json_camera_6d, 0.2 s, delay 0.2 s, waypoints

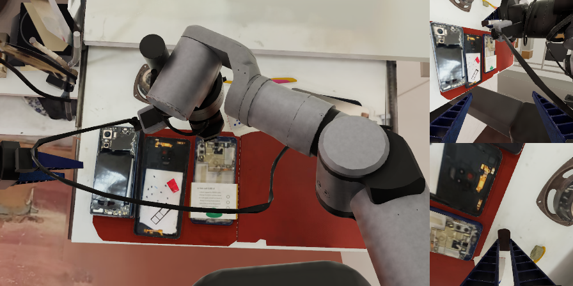R -18 -52 1098, 0 20 98, -34 -92 19, 18. L -222 40 897, 87 2 50, 49 -21 -84, 95. Camera 1080, 0 -20 -98
{"right": {"position": [-0.018, -0.052, 1.098], "rotation": [-0.941, 0.333, -0.065, -0.340, -0.921, 0.193], "gripper": 0.018}, "left": {"position": [-0.222, 0.040, 0.897], "rotation": [-0.092, -0.977, 0.192, 0.491, -0.213, -0.844], "gripper": 0.095}}

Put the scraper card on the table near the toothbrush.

{"right": {"position": [-0.018, -0.052, 1.099], "rotation": [-0.939, 0.337, -0.065, -0.343, -0.919, 0.192], "gripper": 0.029}, "left": {"position": [-0.222, 0.040, 0.898], "rotation": [-0.090, -0.977, 0.193, 0.492, -0.212, -0.845], "gripper": 0.095}}
